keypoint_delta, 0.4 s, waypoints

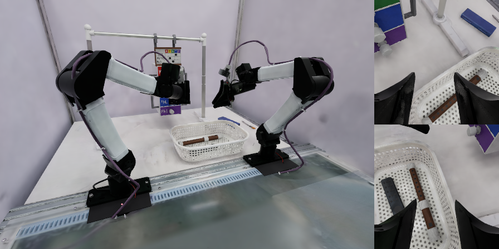R 139 249 831, -95 32 0, -1 -3 100, 51. L -17 237 816, 30 29 91, 95 -13 -27, 51. Camera 456, 0 40 91, 100 0 0

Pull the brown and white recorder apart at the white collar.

R530512472522518462500524469 L501518486534522464535511494
